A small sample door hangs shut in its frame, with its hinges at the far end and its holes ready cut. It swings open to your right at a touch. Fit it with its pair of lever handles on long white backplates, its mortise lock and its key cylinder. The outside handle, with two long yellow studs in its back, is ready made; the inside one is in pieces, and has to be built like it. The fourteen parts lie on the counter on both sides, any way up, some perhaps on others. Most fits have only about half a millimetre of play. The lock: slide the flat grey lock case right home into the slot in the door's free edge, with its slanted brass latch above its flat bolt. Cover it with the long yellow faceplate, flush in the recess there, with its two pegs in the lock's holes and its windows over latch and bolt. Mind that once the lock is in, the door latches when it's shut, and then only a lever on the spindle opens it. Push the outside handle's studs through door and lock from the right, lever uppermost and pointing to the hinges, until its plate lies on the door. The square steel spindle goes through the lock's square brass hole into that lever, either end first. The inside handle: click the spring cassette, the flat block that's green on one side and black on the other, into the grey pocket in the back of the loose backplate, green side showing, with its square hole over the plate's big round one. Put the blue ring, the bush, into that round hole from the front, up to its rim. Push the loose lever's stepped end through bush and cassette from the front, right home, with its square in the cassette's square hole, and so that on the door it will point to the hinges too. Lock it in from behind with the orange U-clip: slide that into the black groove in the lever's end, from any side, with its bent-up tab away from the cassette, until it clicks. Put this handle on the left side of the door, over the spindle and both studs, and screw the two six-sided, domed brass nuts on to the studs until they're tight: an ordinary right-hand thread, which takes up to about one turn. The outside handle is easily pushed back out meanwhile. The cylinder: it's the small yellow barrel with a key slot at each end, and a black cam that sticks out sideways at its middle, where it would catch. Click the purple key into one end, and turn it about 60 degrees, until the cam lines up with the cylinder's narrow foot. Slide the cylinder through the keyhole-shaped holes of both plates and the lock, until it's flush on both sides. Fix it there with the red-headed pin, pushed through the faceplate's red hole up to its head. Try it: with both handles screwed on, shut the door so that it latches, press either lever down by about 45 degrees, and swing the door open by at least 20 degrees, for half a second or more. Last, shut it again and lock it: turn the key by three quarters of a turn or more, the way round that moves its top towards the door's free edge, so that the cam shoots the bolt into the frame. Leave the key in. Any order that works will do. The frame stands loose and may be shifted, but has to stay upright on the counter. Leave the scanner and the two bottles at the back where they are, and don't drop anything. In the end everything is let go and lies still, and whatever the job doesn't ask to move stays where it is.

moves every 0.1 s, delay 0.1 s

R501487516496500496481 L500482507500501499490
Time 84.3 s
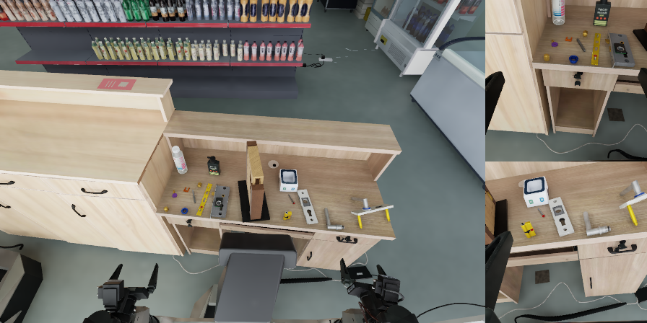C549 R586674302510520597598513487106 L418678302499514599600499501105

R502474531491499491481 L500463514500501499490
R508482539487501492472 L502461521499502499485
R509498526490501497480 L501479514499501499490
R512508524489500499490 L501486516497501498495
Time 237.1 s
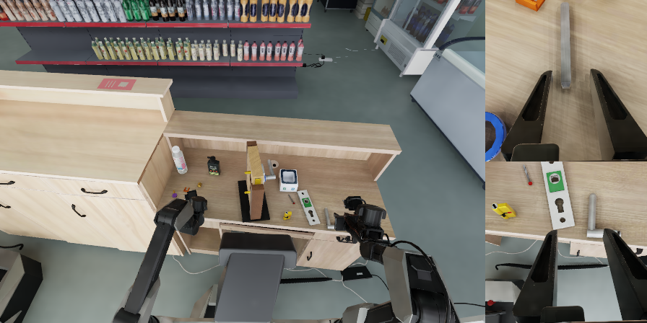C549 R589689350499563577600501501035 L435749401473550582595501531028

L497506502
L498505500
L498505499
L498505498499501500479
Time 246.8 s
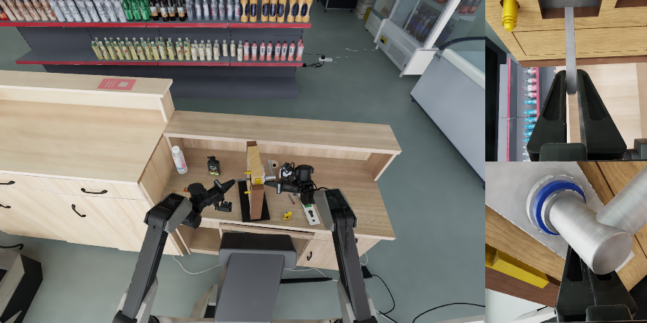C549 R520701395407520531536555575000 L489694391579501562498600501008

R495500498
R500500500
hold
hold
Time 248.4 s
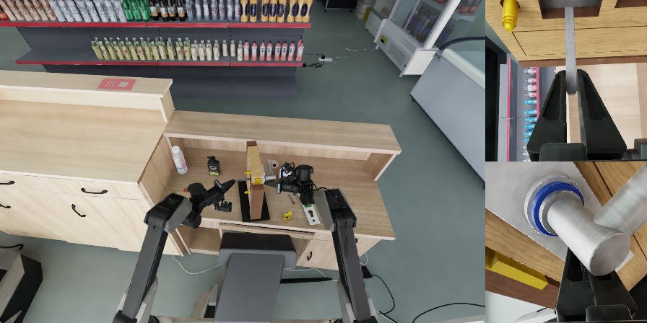C549 R520701395407520531537555575000 L489693391579500561498600502008

R494499496
R494499497 L501498501500503499493
R494499496 L503497502500506498493
R494499496 L504497503501504498493
R494499496 L505500502
R495499496 L506501501
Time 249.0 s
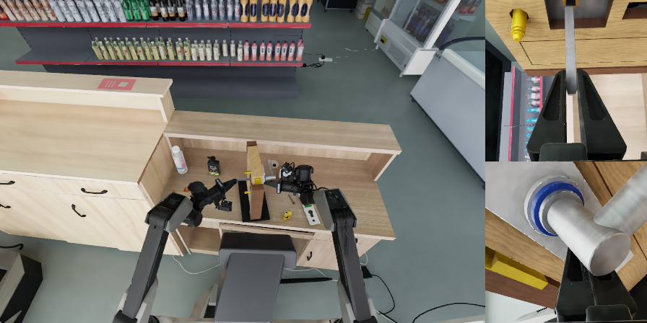C549 R520701395407520531537555575000 L491693391582498557500600503008

R495499496 L504500501
R494499497 L502499500
R494499496
R494499496
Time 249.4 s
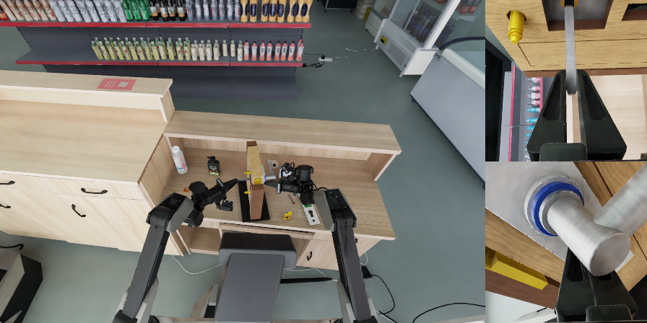C549 R520701395407520531537555575000 L492693391582498557500600503008

R494499496
R495499496
R494499496
R494499496
R494499496 L501500500
R494499497 L503500500
R495499496 L505500500
R495499496 L506500500
R494499496 L506500500
R494499496 L506501500
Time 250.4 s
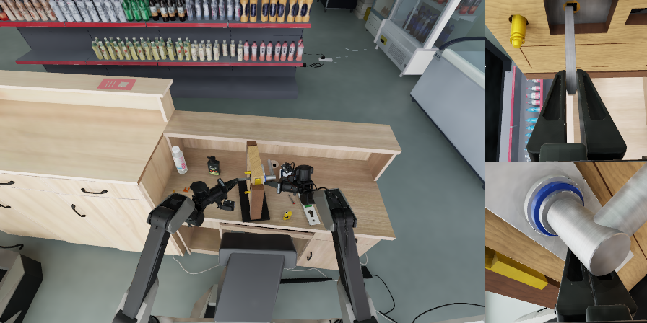C549 R520701395407520531537555575000 L493692391582498558501600503008

R494499497 L508501500
R494499496 L511501499
R495499496 L500500500500500500493
R494499496 L500500500
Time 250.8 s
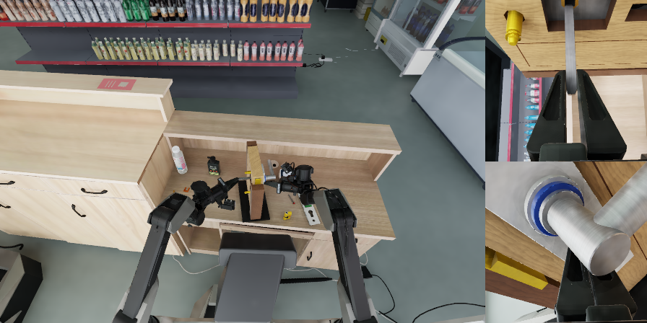C549 R520701395407520531537555575000 L493693393581498559500600502008

R494499496
R495499497
R495499497 L495500499
R495499496 L491499499
R495499496 L491498499
R495499496 L493499497
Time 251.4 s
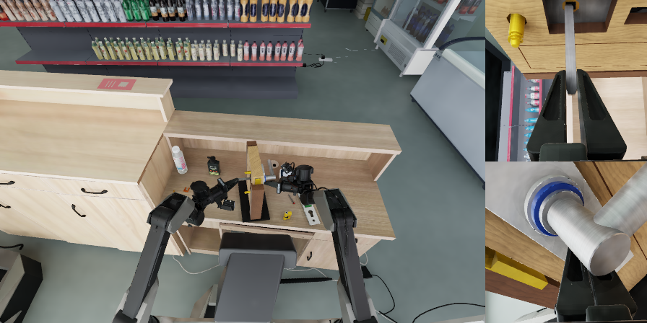C549 R520701395407520531537555575000 L492692392582498558501600503008

R495499497 L495501494499502501493
R495499497 L498502494499502501493
R495499496 L500501499
R495499496 L504502500
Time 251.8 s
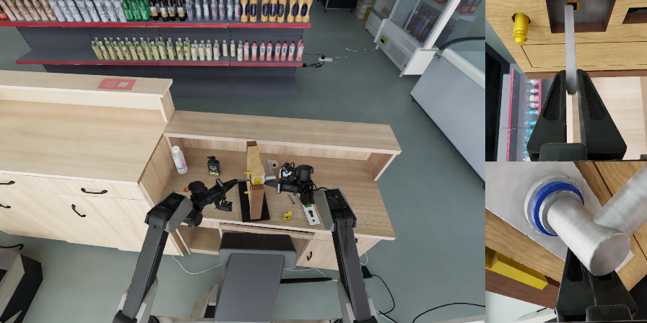C549 R520701395407520531537555575000 L491692390583499556500600502008

R495499497 L506502500
R495499497 L503502500
R495499496 L502502500
R495499496
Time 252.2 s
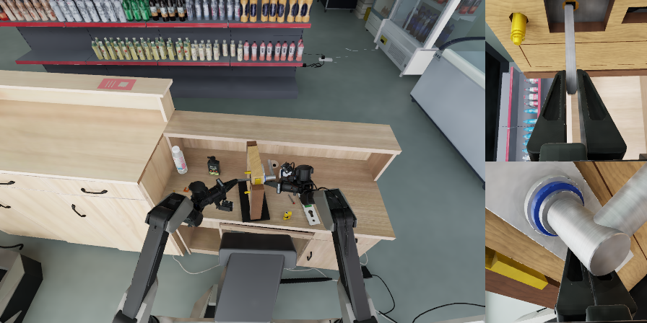C549 R520701395407520531537555575000 L492692390582499557500600502008

R495499496
R495499497
R495499497
R495499496
R495499496
R495499497 L502500500
R495499497 L504500500
R495500496 L505500500
R495499496 L505500500
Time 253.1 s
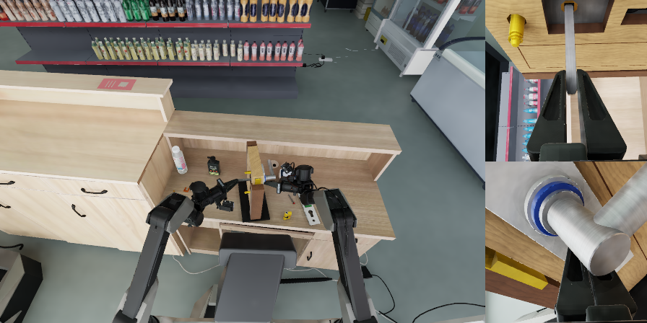C549 R520701395407520531537555575000 L493693391582499557500600501008

R495499496 L505500501
R495499497 L506500501
R495499497 L509500500
R495499496 L509500500
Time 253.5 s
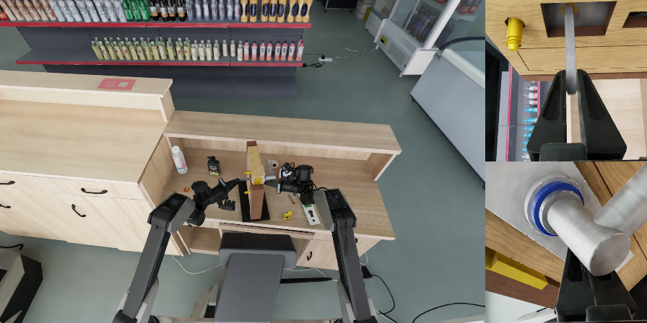C549 R520701395407520531537555575000 L495693392582499558500600501008

R495499496 L508500500
R495499496 L508500500
R495499497 L509500500
R495499497 L508499499
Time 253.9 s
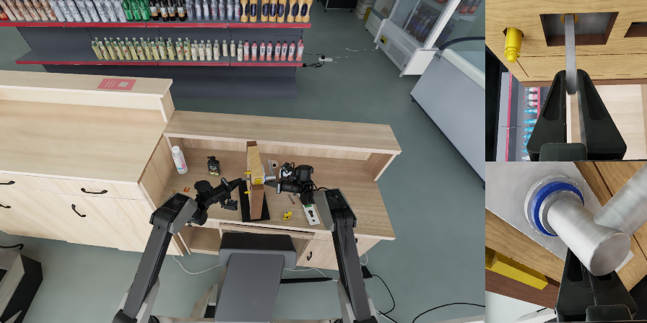C549 R520701395407520531537555575000 L497693392582499557500600501008

R495499496 L508499499
R495499496 L509500500
R495499496 L509500499
R495499497 L509499499
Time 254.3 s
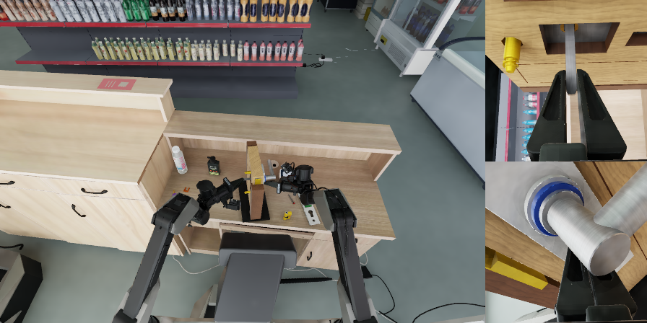C549 R520701395407520531537555575000 L499693392582499557500600501008

R495499497 L500500500
R495499496 L500500500
R495499496
R495499496
R495499497 L499500500
R495499497 L499498500500502501493
R495499496 L502498498
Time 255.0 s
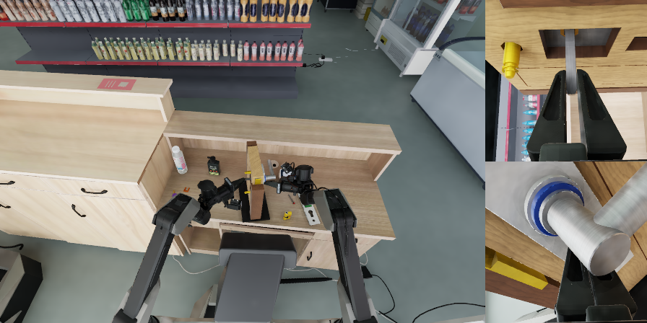C549 R520701395407520531537555575000 L500693392582499557500600501008

R495499496 L504498495500502500493
R495499497 L505498494
R495499497 L505499496
R495499496 L505501497
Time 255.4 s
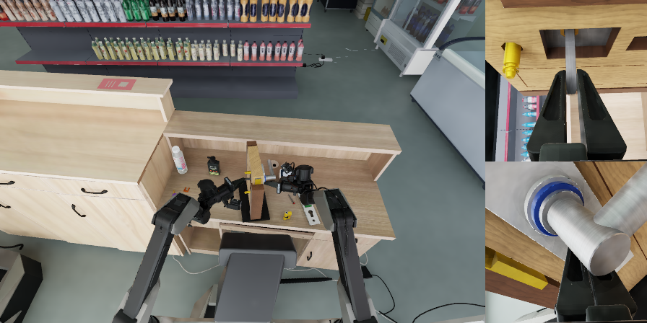C549 R520701395407520531537555575000 L500693392582500557499600501008

R495499496 L505501499
R495499496 L504501500
R495499497 L505498500
R495499497 L500500500
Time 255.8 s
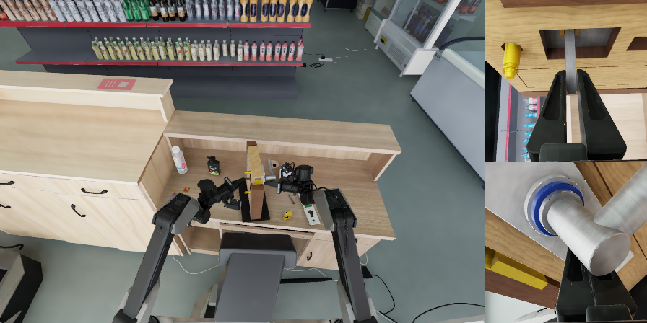C549 R520701395407520531537555575000 L500693392583500556500600501008

R495499496 L500500500
R495499496
R495499496
R495499497 L500499500
R495499497 L499498499500501501493
R495499496 L500497499500502502493
R495499496 L502497499500503503493
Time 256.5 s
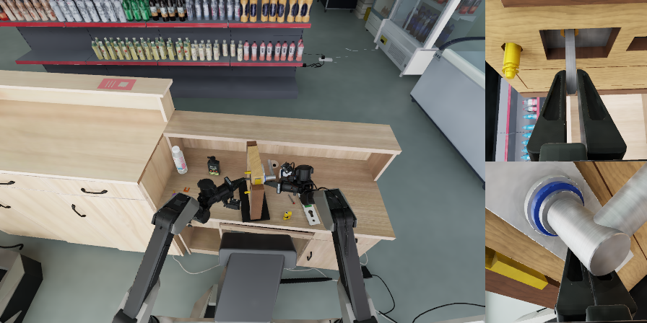C549 R520701395407520531537555575000 L500693392584501554498600501008

R495499496 L504498497497501501493
R495499497 L506499496494499500493
R495499497 L506499496495499500493
R495499496 L507501495501499499493
